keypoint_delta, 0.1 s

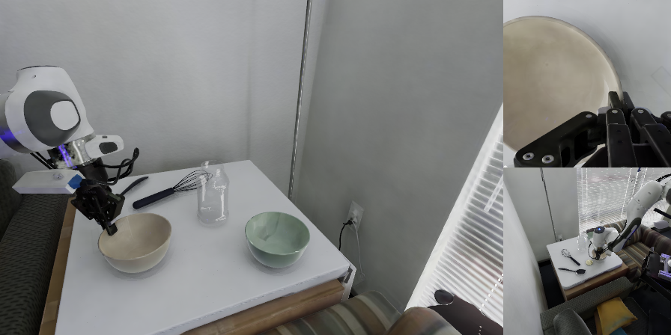R -296 429 500, 22 97 -7, -93 23 29, 5. Camera 498, 2 46 89, 100 -5 0

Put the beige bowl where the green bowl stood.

R499500501538491488463509512
